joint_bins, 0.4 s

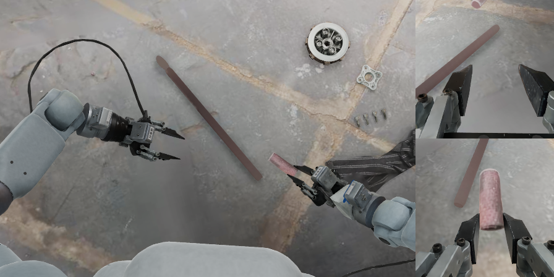R joints -16 34 -94 82 52 29 2, 316 -192 72, 42 65 -64, 84 -54 0, 26. L joints 39 -50 26 -61 -20 -25 63, 349 94 120, -12 -85 -51, -99 13 1, 49. Camera 104 8 1442, 20 1 -98, 6 -100 0

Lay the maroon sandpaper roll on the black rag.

87 98 154 126 152 155 142 0 131 128 121 127 131 129 132 125
